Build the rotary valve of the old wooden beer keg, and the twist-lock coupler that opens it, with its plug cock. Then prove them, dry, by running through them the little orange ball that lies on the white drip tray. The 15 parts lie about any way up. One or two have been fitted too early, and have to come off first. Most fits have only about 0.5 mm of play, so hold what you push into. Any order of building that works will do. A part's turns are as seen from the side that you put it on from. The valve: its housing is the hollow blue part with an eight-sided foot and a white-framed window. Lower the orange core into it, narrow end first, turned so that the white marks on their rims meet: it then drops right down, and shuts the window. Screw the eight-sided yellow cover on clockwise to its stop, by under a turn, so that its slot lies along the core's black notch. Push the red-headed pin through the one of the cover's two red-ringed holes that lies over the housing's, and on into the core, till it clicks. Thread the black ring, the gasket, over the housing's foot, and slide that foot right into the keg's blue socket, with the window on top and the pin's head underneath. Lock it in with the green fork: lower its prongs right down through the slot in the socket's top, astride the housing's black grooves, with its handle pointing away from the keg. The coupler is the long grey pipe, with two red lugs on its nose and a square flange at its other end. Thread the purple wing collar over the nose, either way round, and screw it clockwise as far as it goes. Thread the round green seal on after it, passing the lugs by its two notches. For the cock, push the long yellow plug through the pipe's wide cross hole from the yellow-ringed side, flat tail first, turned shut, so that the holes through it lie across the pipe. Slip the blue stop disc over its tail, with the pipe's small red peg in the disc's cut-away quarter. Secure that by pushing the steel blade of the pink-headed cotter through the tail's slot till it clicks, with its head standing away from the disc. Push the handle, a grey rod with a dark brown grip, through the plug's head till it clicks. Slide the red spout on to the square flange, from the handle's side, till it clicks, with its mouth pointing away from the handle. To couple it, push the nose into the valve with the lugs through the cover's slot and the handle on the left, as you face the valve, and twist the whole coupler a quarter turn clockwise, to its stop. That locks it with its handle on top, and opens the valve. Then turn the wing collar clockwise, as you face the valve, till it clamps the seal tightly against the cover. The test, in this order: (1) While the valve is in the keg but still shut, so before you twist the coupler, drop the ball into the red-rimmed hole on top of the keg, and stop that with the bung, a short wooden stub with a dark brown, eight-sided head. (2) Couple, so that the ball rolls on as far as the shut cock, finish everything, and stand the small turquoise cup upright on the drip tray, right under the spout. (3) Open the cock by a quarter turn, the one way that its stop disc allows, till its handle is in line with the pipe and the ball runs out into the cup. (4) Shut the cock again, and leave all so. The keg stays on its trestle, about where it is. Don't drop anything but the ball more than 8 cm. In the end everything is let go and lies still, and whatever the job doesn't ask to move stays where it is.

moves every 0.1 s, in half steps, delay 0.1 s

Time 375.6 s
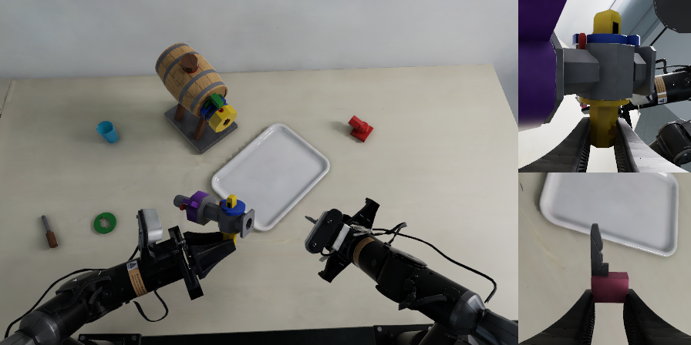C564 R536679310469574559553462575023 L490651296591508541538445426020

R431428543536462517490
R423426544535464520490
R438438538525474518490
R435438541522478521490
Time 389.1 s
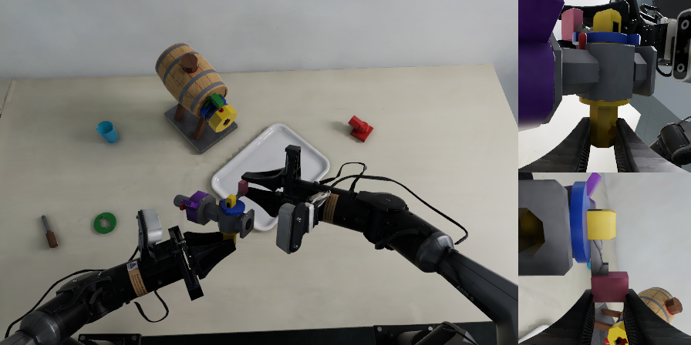C564 R496646317409522534505423564024 L490650296591507541538446425020

R490486487
R492488486
R489486485
R488486483 L500504500
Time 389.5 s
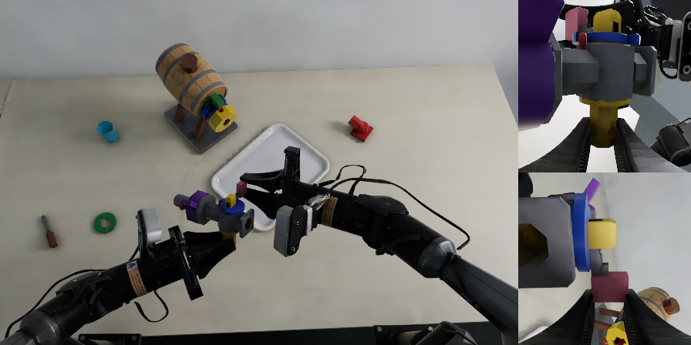C564 R495645316409522536506423564024 L490650296591506541538445425020

R487488484498496505490 L500504500
R487488484498494505490 L500504500
R487488484500494504490 L498504501
R487488486501494506490 L499504503
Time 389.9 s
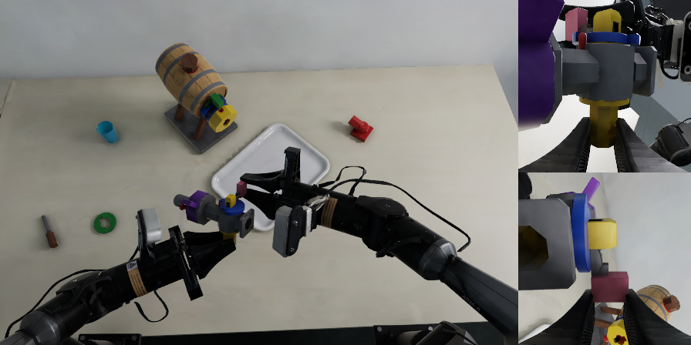C564 R495645316410523537507424564024 L490650296591506541538445425020

R487488486500494504490 L498504501
R487488484500494504490 L498504501
R487488486500494504490 L498504501
R489488485502494504490
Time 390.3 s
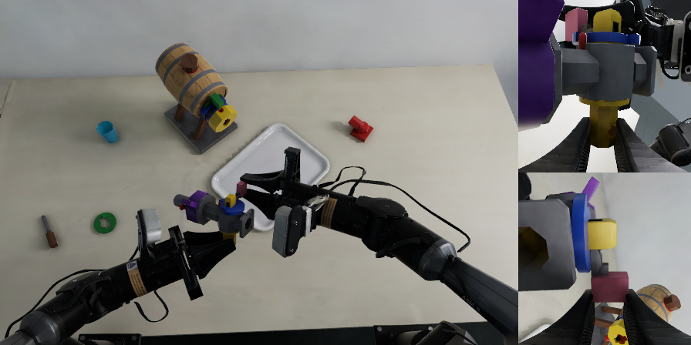C564 R495645316410523537507424565024 L490650296591506541538446425020

R490488487502494504490
R490488487502494504490 L500504500
R491490489502494504490 L501504502
R494492492502494504490 L499504503
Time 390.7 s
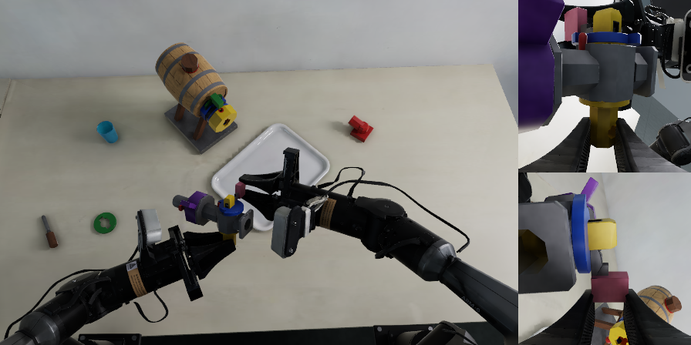C564 R495644315410523537508424565024 L490650296591506541538446425020

R495492493 L499504503
R498494494 L499502503
hold
L499502503
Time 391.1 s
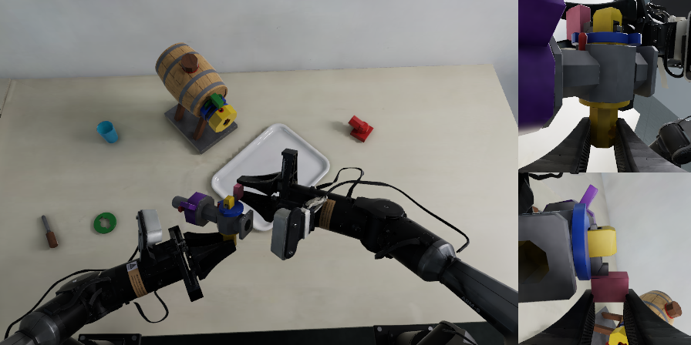C564 R494644315409521535507424565023 L490650295591507541538447424020

R498494496502500499490 L499502503
R498492494504500498490
R498488494506502498490
R498488494507504495490
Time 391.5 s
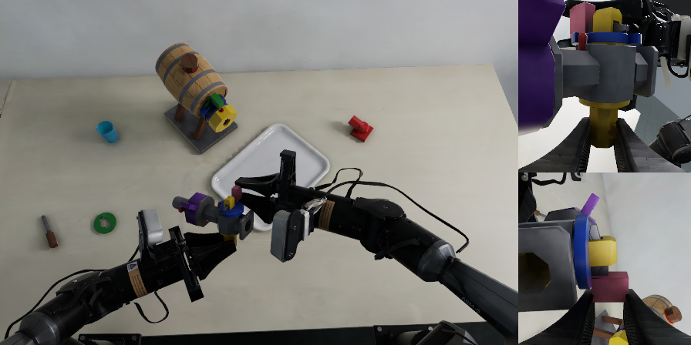C564 R493643314408521534506424564023 L491650295591507541538447424020

R499490498505504496490
R499490498
R499492498
R501492497
